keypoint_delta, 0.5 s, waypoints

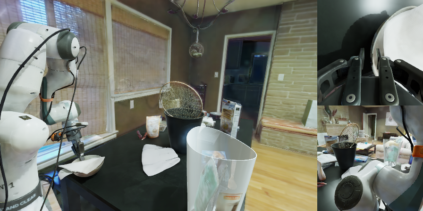R -434 496 800, 37 88 -30, 68 -47 -57, 24. Camera 547, 0 21 98, 100 -2 0

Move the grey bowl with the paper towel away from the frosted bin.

R479406517486509511513489488
